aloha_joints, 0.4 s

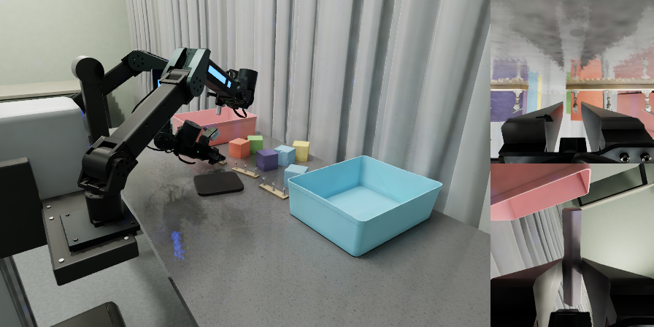R joints 28 153 125 7 -56 -1, 513 184 233, 8 98 -19, -94 14 30, 20. L joints -23 146 53 65 -25 -13, 472 130 29, 89 8 -45, -9 100 0, 23. Camera -80 -836 470, 52 76 -39, 82 -57 -1
[-0.400, 2.555, 0.933, 1.127, -0.438, -0.235, 0.27, 0.484, 2.664, 2.190, 0.127, -0.971, -0.012, 0.24]

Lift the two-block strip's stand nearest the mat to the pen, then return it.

[-0.390, 2.578, 0.957, 1.119, -0.430, -0.229, 0.28, 0.484, 2.664, 2.190, 0.127, -0.971, -0.012, 0.00]
